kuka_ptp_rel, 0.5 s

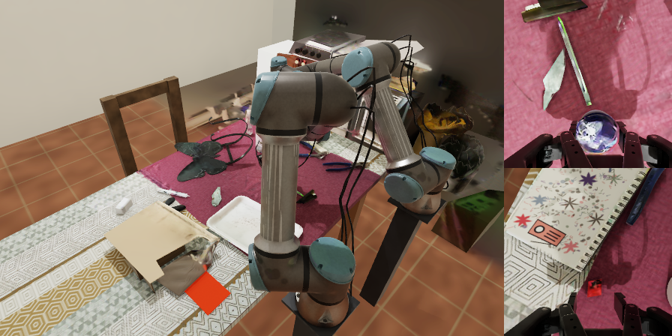R joints 83 -49 74 -116 -90 -38, 747 -269 58, 0 0 -100, -51 86 0, 54. L joints 45 -66 108 -132 -90 -25, 493 4 30, 0 0 -100, 34 94 0, 54. Camera -199 759 875, 57 -52 -63, -67 -74 0

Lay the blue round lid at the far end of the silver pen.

L: PTP_REL {A1 -0.03, A2 0.28, A3 0.31, A4 -0.71, A5 0.00, A6 -0.05}
L: GRIP(66.7)
